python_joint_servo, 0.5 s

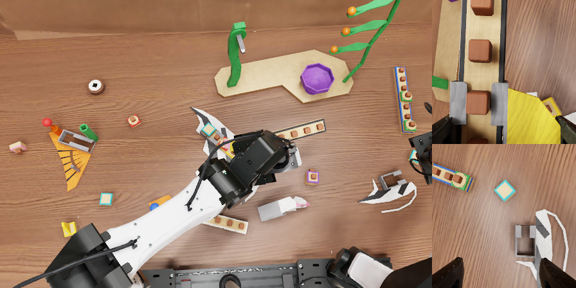R joints -33 77 63 -53 8 42, 242 -452 183, 25 -38 -89, -96 -24 -17, 58. L joints -54 91 63 -22 -14 34, 285 -72 167, 55 -36 -75, -84 -23 -50, 74. Camera 44 46 888, 34 -2 -94, -6 -100 0
right.servo_j([-0.574, 1.338, 1.091, -0.928, 0.143, 0.741])
right.gripper.move(0.058)
left.servo_j([-0.943, 1.590, 1.108, -0.383, -0.248, 0.590])
left.gripper.move(0.074)

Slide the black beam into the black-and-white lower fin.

right.servo_j([-0.517, 1.428, 0.846, -0.671, 0.296, 0.763])
left.gripper.move(0.032)
